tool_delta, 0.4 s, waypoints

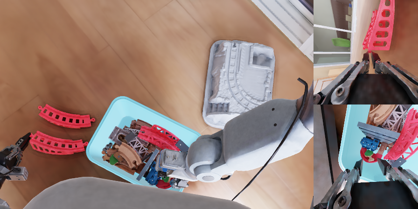R 48 1093 66, -22 97 -6, 14 9 99, 44. L -412 1142 192, 43 35 83, 0 92 -39, 8. Camera 1203, 0 97 25, 100 0 0

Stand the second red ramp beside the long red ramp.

R500500500500500500501 L497510502500500500492
